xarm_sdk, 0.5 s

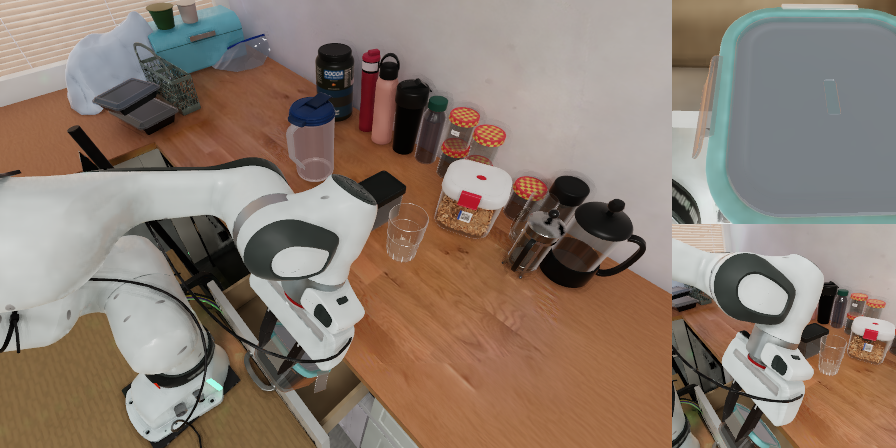R 103 -186 275, -50 6 -87, -5 -100 -4, 51. Camera 19 -422 865, 47 47 -74, 71 -71 0
arm.set_servo_cartesian([103.5, -186.0, 275.3, -177.1, 29.9, -1.3])
arm.set_gripper_position(515)

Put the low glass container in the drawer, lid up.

arm.set_servo_cartesian([133.8, -188.9, 219.6, -177.5, 27.9, -1.6])
arm.set_gripper_position(111)
